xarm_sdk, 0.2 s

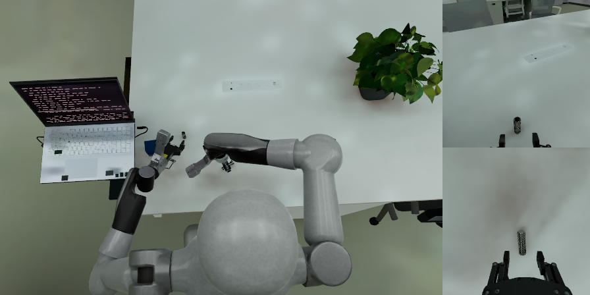R 392 8 68, 6 -12 -99, 91 41 1, 45. L 492 211 90, 77 -36 -53, -43 -90 -1, 45. Camera 51 46 1277, 32 -2 -95, -4 -100 1
right.set_servo_cartesian([392.1, 8.2, 68.0, 179.7, 7.7, 114.0])
right.set_gripper_position(548)
left.set_servo_cartesian([491.9, 211.2, 89.9, -179.2, -57.7, -26.0])
left.set_gripper_position(551)

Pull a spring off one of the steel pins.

right.set_servo_cartesian([390.7, 14.5, 66.1, 179.9, 9.4, 116.9])
right.set_gripper_position(535)
left.set_servo_cartesian([491.7, 211.1, 90.1, -179.2, -57.7, -25.9])
left.set_gripper_position(542)
